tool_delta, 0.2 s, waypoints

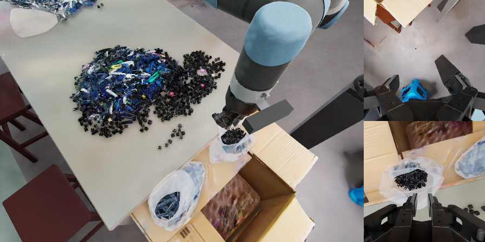R 131 463 230, 1 100 1, -89 1 -45, 18. L 566 268 283, 1 100 1, 3 -1 100, 85. Camera 552, 0 89 45, 100 0 0

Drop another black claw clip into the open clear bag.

R500501496499500501500 L500500500
